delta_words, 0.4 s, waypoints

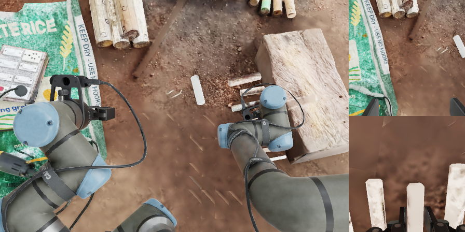R 330 1194 400, 14 99 3, -19 0 98, 26. L -239 788 315, 6 88 46, 100 -3 -6, 87. Camera 1212, -2 94 35, 100 2 0

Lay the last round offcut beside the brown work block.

R left 47 up 61 away 15 cw 5 open 6 L open 1
